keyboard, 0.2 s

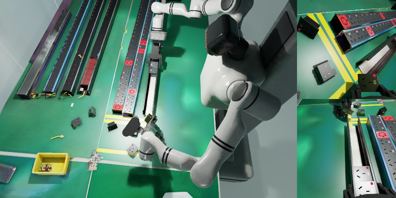R 32 944 809, -7 82 -57, -99 0 13, 61. L 10 938 420, 5 74 67, 58 -56 59, 48. Camera 1014, 0 86 51, 100 0 0

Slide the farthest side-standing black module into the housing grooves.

R> x40 L> a1 i1 e16 j14 x44
